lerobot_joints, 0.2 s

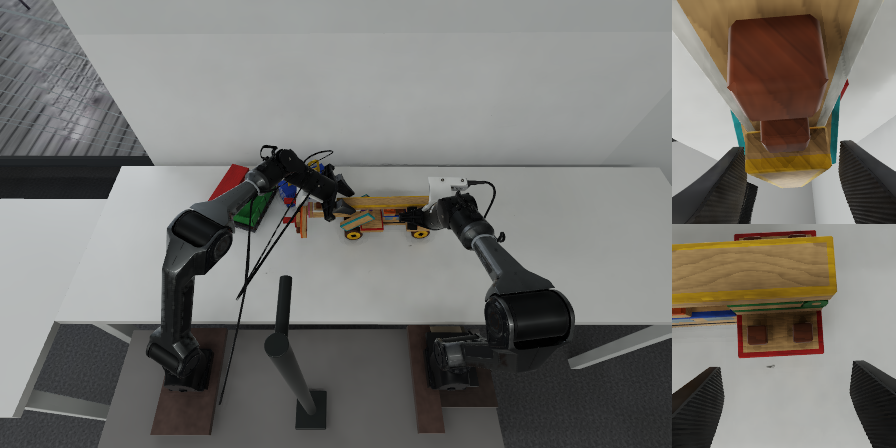R joints 7 79 -49 -5 37 9, 320 -272 140, 47 0 -88, 1 -100 0, 72. L joints -28 121 -101 -51 56 -98, 383 -76 138, 4 -73 -68, 100 2 3, 51. Camera -175 -37 889, 54 0 -84, 0 -100 0
{"right_j1.pos": 7.3, "right_j2.pos": 78.6, "right_j3.pos": -49.1, "right_j4.pos": -5.4, "right_j5.pos": 37.1, "right_j6.pos": 8.8, "right_grip.pos": 78, "left_j1.pos": -28.1, "left_j2.pos": 121.3, "left_j3.pos": -100.6, "left_j4.pos": -50.5, "left_j5.pos": 55.6, "left_j6.pos": -98.0, "left_grip.pos": 56}

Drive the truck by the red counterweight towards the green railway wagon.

{"right_j1.pos": 7.6, "right_j2.pos": 78.9, "right_j3.pos": -47.9, "right_j4.pos": -5.6, "right_j5.pos": 34.9, "right_j6.pos": 9.2, "right_grip.pos": 79, "left_j1.pos": -27.1, "left_j2.pos": 120.3, "left_j3.pos": -99.9, "left_j4.pos": -50.0, "left_j5.pos": 57.4, "left_j6.pos": -99.0, "left_grip.pos": 56}
